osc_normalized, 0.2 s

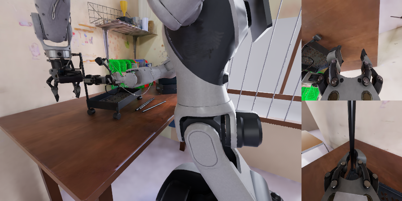R 530 195 205, 77 64 0, 64 -77 0, 11. L 394 366 171, 0 0 -100, 35 94 0, 56. Camera -145 604 317, 50 -81 -31, -85 -52 0

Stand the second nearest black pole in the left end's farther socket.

[0.000, 0.001, -0.005, 0.000, 0.000, 0.000, 1.00, 0.000, 0.000, 0.000, 0.000, 0.000, 0.000, 0.07]
